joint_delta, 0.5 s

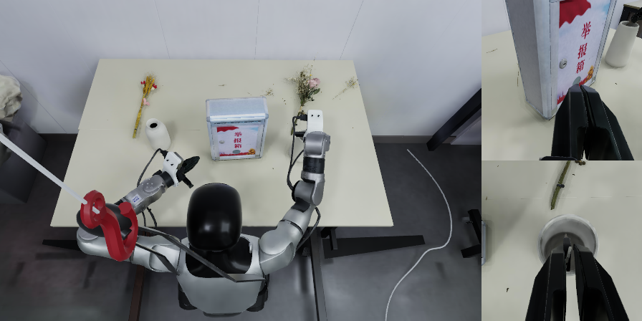R joints -84 -48 6 40 15 84 23, 419 -281 156, 64 -3 -77, -4 -100 1, 5. L joints -46 95 -47 -33 -86 -7 -1, 308 86 192, 70 -69 -18, -70 -71 1, 0. Camera -137 -42 1019, 47 -1 -88, 0 -100 1

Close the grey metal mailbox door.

R495477519510568486465495
